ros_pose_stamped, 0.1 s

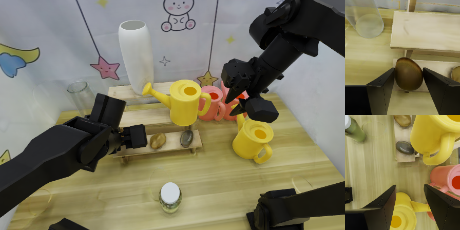R 259 -179 215, 5 33 -94, 100 -5 4, 41. L 263 155 105, 58 3 -81, 7 -100 1, 39. Camera -12 13 532, 63 -7 -77, -12 -99 -1
right_pose: {position: {x: 0.2592, y: -0.1787, z: 0.2147}, orientation: {x: -0.712, y: -0.682, z: -0.135, w: 0.102}}
right_gripper: {position: 0.0412}
left_pose: {position: {x: 0.2625, y: 0.1554, z: 0.1054}, orientation: {x: -0.951, y: -0.034, z: -0.306, w: 0.007}}
left_gripper: {position: 0.0389}

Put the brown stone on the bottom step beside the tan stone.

right_gripper: {position: 0.0422}
left_pose: {position: {x: 0.2612, y: 0.1377, z: 0.0917}, orientation: {x: -0.953, y: -0.007, z: -0.303, w: -0.002}}
left_gripper: {position: 0.0000}
